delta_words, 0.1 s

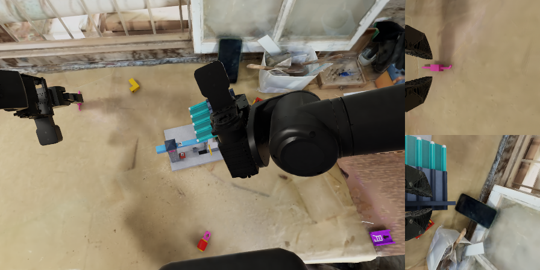R 70 490 308, 6 67 74, 91 -34 23, 19. L -448 669 422, -10 87 48, -98 0 -21, 29. Camera 718, 0 91 40, 100 0 0

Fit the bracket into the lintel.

R right 0 tipaway 0 L down 3 away 3 tipaway 0 open 1
